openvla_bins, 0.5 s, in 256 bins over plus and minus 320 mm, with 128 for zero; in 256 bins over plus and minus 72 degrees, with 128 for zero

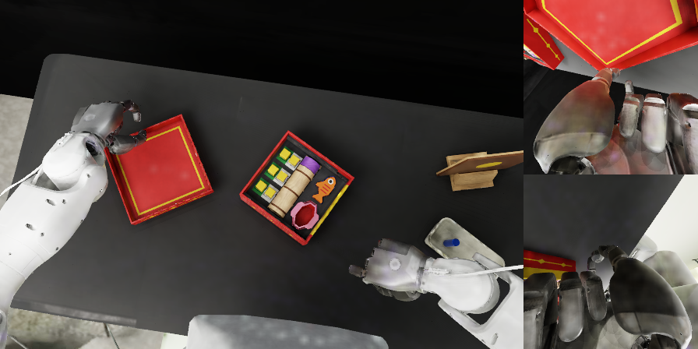R 215 207 915, -9 29 95, 74 66 -13, 17, tips -46 -82 193, -45 -110 195, -26 -77 96, -8 -80 90, 10 -87 79. L -263 -105 990, 35 3 94, -40 -90 17, 22, tips -46 80 192, -44 109 193, -25 79 99, -6 81 93, 14 87 84. Camera 1030, 0 -19 -98

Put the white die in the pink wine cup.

128 127 124 128 128 128 0 128 128 128 128 128 128 128 128 128 128 128 128 128 128 128 128 128 128 128 128 128 65 128 128 128 128 128 128 128 128 128 128 128 128 128 128 128
